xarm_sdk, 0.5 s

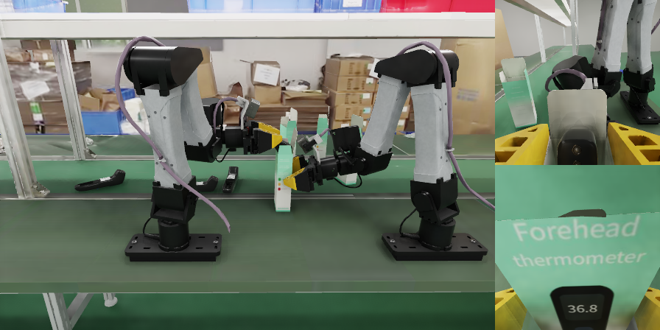R 212 16 96, 0 98 -19, 100 -1 -3, 80. L 213 47 207, 2 -100 3, -100 -2 -1, 46. Camera -581 126 420, 94 0 -35, 0 -100 0
right.set_servo_cartesian([211.9, 16.4, 96.0, -171.4, -78.6, 81.1])
right.set_gripper_position(723)
left.set_servo_cartesian([212.8, 47.3, 207.0, -13.6, -88.1, 104.7])
left.set_gripper_position(416)

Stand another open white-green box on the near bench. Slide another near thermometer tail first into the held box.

right.set_servo_cartesian([212.5, -4.0, 100.7, -172.9, -79.0, 81.3])
right.set_gripper_position(850)
left.set_servo_cartesian([227.6, 65.9, 252.9, 100.5, -87.0, -2.9])
left.set_gripper_position(420)
